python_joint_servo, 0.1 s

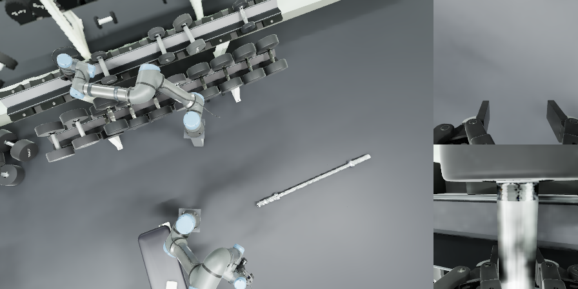R joints -97 -127 -54 -65 87 54, 825 -589 797, 40 -9 -91, -82 -48 -31, 34. L joints 62 -125 -125 -19 100 7, -388 653 381, -10 -14 -98, 58 80 -17, 62. Camera -195 158 2266, 1 -21 -98, -100 -3 0
right.servo_j([-1.686, -2.217, -0.936, -1.135, 1.526, 0.949])
right.gripper.move(0.034)
left.servo_j([1.081, -2.187, -2.174, -0.330, 1.745, 0.125])
left.gripper.move(0.062)

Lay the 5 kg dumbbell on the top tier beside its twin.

right.servo_j([-1.689, -2.221, -0.947, -1.114, 1.528, 0.946])
right.gripper.move(0.000)
